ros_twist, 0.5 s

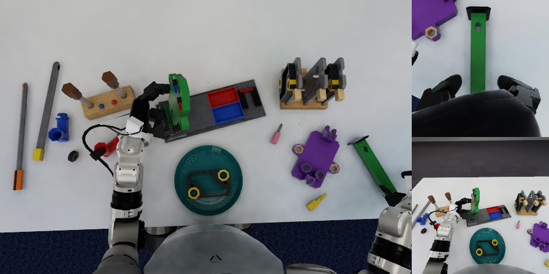R 160 -462 46, 36 18 -92, 45 -89 1, 57, tips -15 48 126, -17 115 124, -48 41 56. L 347 71 110, 22 -97 -11, 97 22 3, 79, tips 16 32 125, 16 125 133, 47 35 55. Camera 155 15 692, 20 -1 -98, -3 -100 1

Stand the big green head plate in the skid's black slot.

right_twist: {linear: {x: 0.000, y: 0.000, z: 0.000}, angular: {x: 0.00, y: 0.00, z: 0.00}}
right_gripper: {position: 0.054}
right_thumb: {thumb_x: 0.000, thumb_y: 0.000, thumb_z: 0.000}
right_index: {index_x: 0.000, index_y: 0.000, index_z: 0.000}
right_middle: {middle_x: 0.000, middle_y: 0.000, middle_z: 0.000}
left_twist: {linear: {x: -0.001, y: 0.011, z: 0.013}, angular: {x: -0.11, y: -0.01, z: 0.04}}
left_gripper: {position: 0.065}
left_thumb: {thumb_x: 0.000, thumb_y: 0.000, thumb_z: 0.000}
left_index: {index_x: 0.000, index_y: 0.000, index_z: 0.000}
left_middle: {middle_x: 0.000, middle_y: 0.000, middle_z: 0.000}
